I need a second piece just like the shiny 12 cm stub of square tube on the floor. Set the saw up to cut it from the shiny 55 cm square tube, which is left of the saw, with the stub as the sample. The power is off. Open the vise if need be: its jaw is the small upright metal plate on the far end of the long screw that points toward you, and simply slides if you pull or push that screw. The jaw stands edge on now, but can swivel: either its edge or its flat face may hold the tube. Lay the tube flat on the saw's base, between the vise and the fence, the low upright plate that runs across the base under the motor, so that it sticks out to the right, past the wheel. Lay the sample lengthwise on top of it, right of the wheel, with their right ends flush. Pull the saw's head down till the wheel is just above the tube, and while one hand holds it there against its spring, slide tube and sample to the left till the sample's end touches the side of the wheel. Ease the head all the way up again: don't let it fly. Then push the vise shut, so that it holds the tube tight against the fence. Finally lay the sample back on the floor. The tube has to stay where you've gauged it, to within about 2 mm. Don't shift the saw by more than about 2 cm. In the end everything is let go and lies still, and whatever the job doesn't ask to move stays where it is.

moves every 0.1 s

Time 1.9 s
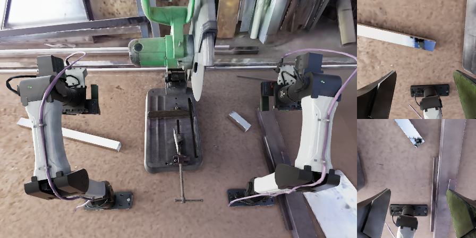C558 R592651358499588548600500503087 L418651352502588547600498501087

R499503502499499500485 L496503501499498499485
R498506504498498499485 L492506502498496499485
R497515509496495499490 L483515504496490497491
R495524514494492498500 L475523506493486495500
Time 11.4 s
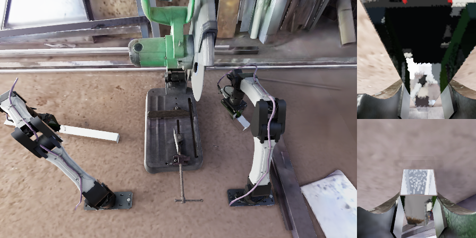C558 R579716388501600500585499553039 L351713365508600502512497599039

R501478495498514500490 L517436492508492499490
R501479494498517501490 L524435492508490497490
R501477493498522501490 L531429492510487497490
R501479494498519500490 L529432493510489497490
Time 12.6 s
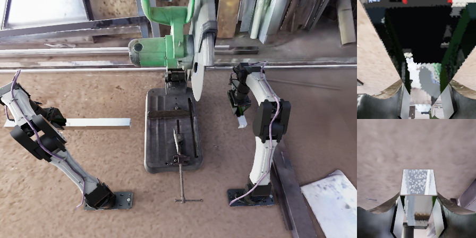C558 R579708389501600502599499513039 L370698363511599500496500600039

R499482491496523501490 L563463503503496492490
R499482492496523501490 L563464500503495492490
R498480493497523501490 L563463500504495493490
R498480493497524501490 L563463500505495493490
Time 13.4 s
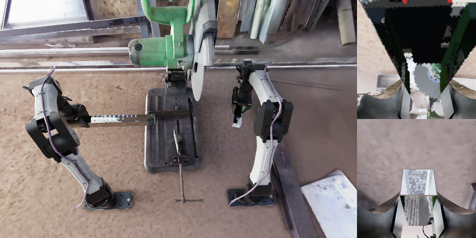C558 R578705388501600500597499476039 L399696365515599492495509600039

R497475493499524501490 L560468502509495495490
R497475492499524501490 L560469502509495494490
R497474492499523501490 L558470502509495494490
R497472492499523501490 L559470502509495493490
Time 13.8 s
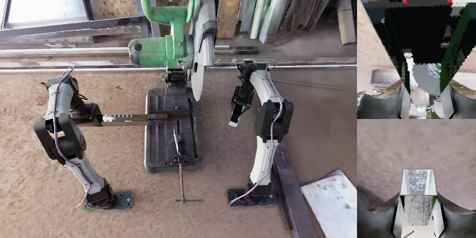C558 R578704388501600498591498459039 L414696366513599492495509600039

R497469492500524500490 L559471502509495493490
R498468493500523500490 L558471502509495493490
R497467492501524500490 L559471501509495492490
R497466491501524500490 L559470502509494492490
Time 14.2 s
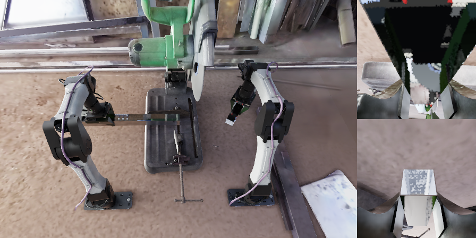C558 R577703387501600497582497443039 L428696368511599492495509600039

R497466490501523500490 L557470501509494491490
R497465489502524500490 L558470502509495491490
R496464488502524500490 L558471501509495491490
R496466487502523500490 L554471501509495491490
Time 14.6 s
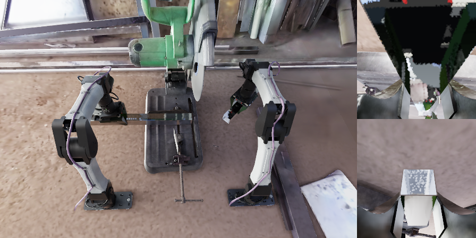C558 R576700388501600498571498430039 L441696369510599492494508600039

R495469484500525501490 L553474501509496491490
R495473483499525501490 L549476502509496491490
R495474484498523501490 L543477503508496491490
R494474485499523501490 L536482503508497491490
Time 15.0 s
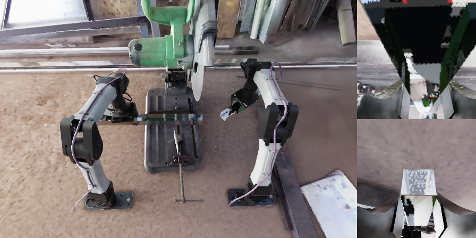C558 R575697386501600499555498416039 L454697369509599494494507600039

R494473485499522501490 L529486504507497491490
R494473484500521501490 L525489505507498491490
R495474485500517500490 L522488504507498491490
R494474485500519500490 L519489504506499491490
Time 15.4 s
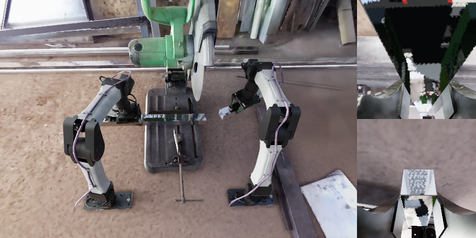C558 R574695385501600498540498409039 L458699369509599495493505600039

R493474485500521501490 L517490504506499492490
R493475485499521501490 L516489505506499492490
R492474484500521501490 L515488505506499492490
R491473485500522501490 L515486504506500492490
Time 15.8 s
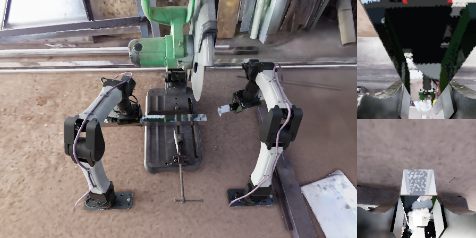C558 R573694384501600498524498403039 L459700369509600496493505600039

R491475485500519501490 L514485504505500492490
R491475487500516501490 L514485503505500492490
R492477486500513501490 L513484503505500492490
R494479486499510501490 L513484503505500492490
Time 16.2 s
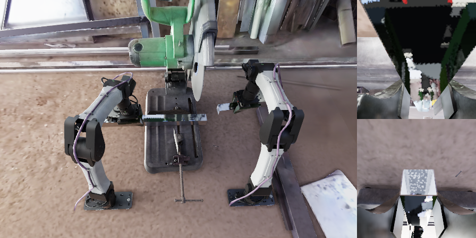C558 R572692384501600498511498401039 L459700370509600496493504600039

R495480486499507501490 L513485503505500492490
R496479488500505501490 L512485502504500492490
R495480488500504501490 L510486501504500493490
R496480487500503501490 L506487500503500495490
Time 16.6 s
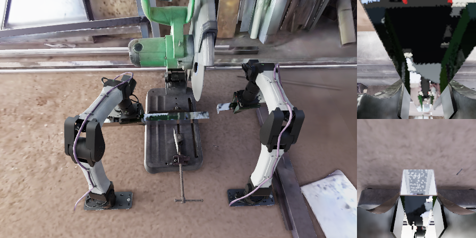C558 R572691383501600498508498400039 L462699370514599498493503600039

R496482488 L503489500503500497490
R497487491 L501492500
R498494496 L500497500
R498499500
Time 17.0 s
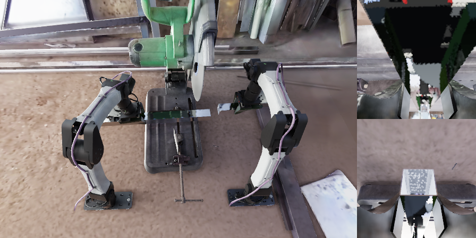C558 R572687380501600498506498400039 L462696370516599501493501600039

R498500503
R498500504
R499500504
R499500504
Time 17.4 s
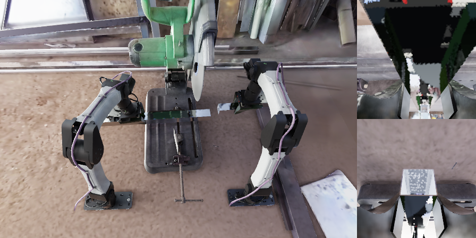C558 R571687380501600498506498400039 L462696370516599501493501600039

R500501503
R500502502
R500503501
R500503501
R500503501
R500503501 L499504501
R500503501 L499507501
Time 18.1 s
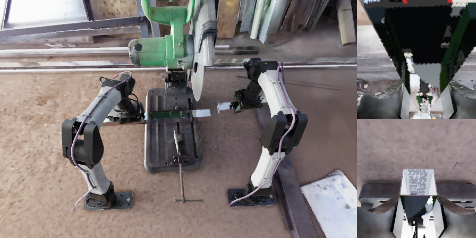C558 R571686380501600499506499400039 L462697370516599500493501600039

R500503501 L499514503500500502490
R500503501 L499520504
R500503501 L499523506500500503490
R500502501 L499524507500500503490
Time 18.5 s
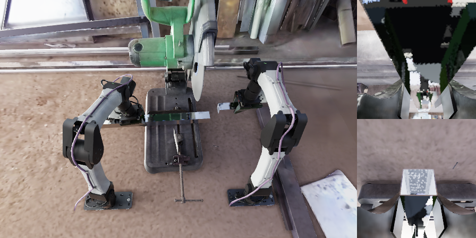C558 R571687380500600498506498400039 L462700370516599500493501600039

L499521509500500503490
L499520508
L499518506499499503490
L498517504498499503490
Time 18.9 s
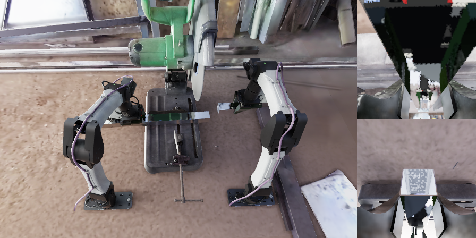C558 R571687380500600498506498400039 L462702371516599502493499600039

L498515502497499503490
L498514502497500503490
L498514502497500503525
L498514502497500503525
